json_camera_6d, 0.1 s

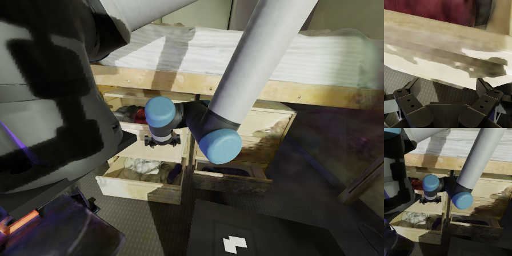R -131 80 564, -17 44 88, 98 -3 20, 85. Camera -172, 7 -87 -48
{"arm": {"position": [-0.131, 0.080, 0.564], "rotation": [-0.113, -0.899, 0.424, 0.979, -0.027, 0.204], "gripper": 0.085}}

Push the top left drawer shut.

{"arm": {"position": [-0.130, 0.074, 0.579], "rotation": [-0.068, -0.907, 0.415, 0.988, -0.003, 0.154], "gripper": 0.085}}
